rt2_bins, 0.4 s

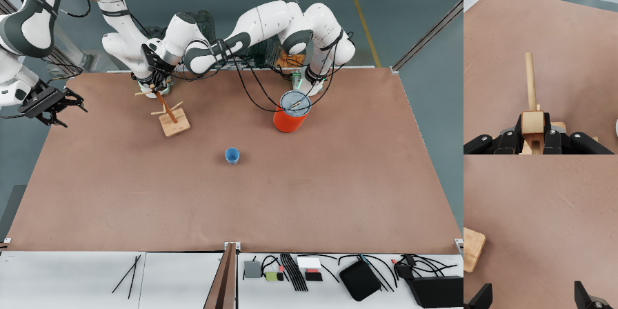R 474 -604 435, 12 13 -98, 73 -69 0, 89. L 264 -359 350, 28 -62 -73, -91 -41 0, 23. Camera 854 33 1067, -34 -2 -94, 0 100 -2

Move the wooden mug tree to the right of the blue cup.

0 129 128 127 128 128 128 0 128 128 128 128 128 128 255
